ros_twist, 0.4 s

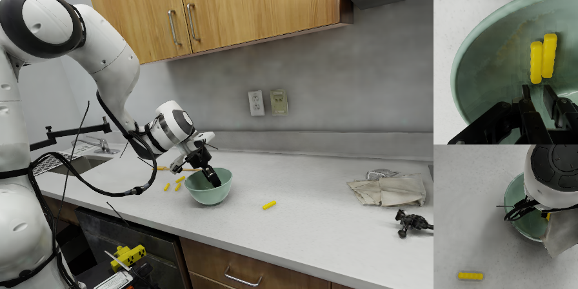R 516 108 38, 23 -34 -91, 34 91 -25, 21. Camera 118 -556 467, 50 80 -32, 80 -57 -17

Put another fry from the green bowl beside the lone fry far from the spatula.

twist: {linear: {x: -0.024, y: 0.001, z: -0.017}, angular: {x: 0.02, y: 0.07, z: 0.00}}
gripper: {position: 0.022}
